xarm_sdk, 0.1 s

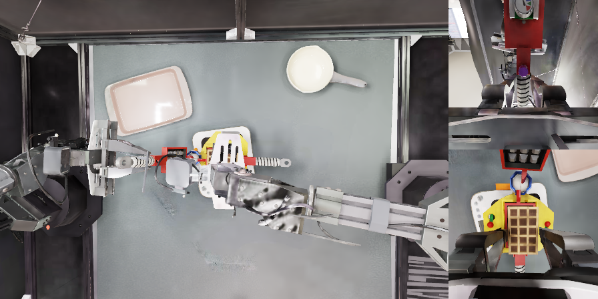R 105 36 138, 12 21 -97, 99 -5 11, 43. L 112 183 249, -6 -97 22, 100 -6 -1, 19. Camera 149 -1 773, -3 6 -100, 0 -100 -6
right.set_servo_cartesian([105.0, 36.3, 138.0, 173.5, -12.5, 88.8])
right.set_gripper_position(665)
left.set_servo_cartesian([112.2, 182.9, 249.1, -1.7, 77.2, -95.0])
left.set_gripper_position(287)

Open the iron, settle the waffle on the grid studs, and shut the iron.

right.set_servo_cartesian([105.4, 34.7, 133.1, 173.6, -11.8, 88.8])
right.set_gripper_position(586)
left.set_servo_cartesian([112.3, 182.8, 249.2, -1.6, 77.2, -94.9])
left.set_gripper_position(206)
